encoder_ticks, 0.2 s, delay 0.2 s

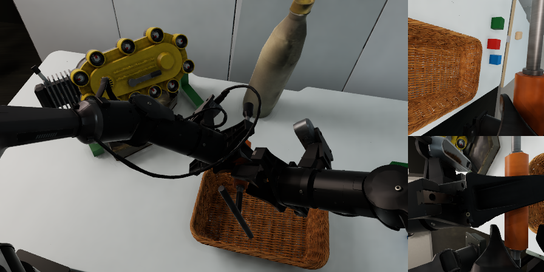R joints 34 70 -39 59 28 3, 215 -41 255, 29 76 -58, -7 -59 -80, 47. L joints -37 94 -56 -81 35 16, 262 -43 238, 14 -82 -55, 9 -54 83, 22. Camera -54 -6 715, 60 9 -79, 18 -98 2
2435,2841,1601,2722,2362,2077,47,1630,3121,1416,1123,2445,2231,22

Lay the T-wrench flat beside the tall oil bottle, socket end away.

2456,2873,1599,2763,2325,2040,0,1631,3122,1416,1123,2445,2232,0
